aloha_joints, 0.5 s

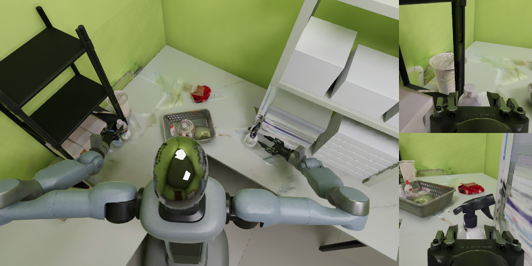R joints 15 1 -88 86 77 31 -38, 459 -384 123, 66 67 -34, 71 -70 0, 49. L joints 24 13 47 -123 -85 -16 -17, 466 401 179, 90 -8 -43, -9 -100 0, 54. Camera -179 -41 1287, 49 0 -87, 5 -100 2
[0.412, 0.232, 0.812, -2.147, -1.489, -0.279, -0.293, 0.52, 0.259, 0.022, -1.537, 1.496, 1.337, 0.534, -0.668, 0.47]

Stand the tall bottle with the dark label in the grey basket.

[0.400, 0.132, 0.781, -2.064, -1.486, -0.229, -0.303, 0.13, 0.259, 0.022, -1.537, 1.496, 1.337, 0.534, -0.668, 0.47]
